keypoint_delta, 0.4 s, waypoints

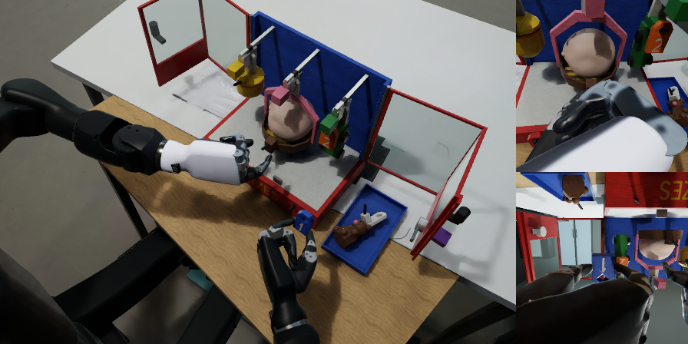R 73 674 319, 61 20 77, -78 0 62, 28, tips -22 105 164, -24 153 181, -27 98 112, -47 103 114, -63 103 107. L -1 659 471, 65 51 56, 70 -9 -71, 41, tips 48 105 159, 50 169 163, 42 111 102, 62 113 95, 78 117 89. Camera 821, 0 84 54, 100 0 0

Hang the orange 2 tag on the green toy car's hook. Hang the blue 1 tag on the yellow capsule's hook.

R408479634474494523517494488t500500500i500500500l500500500 L395593530505493505493491513t500500500i500500500
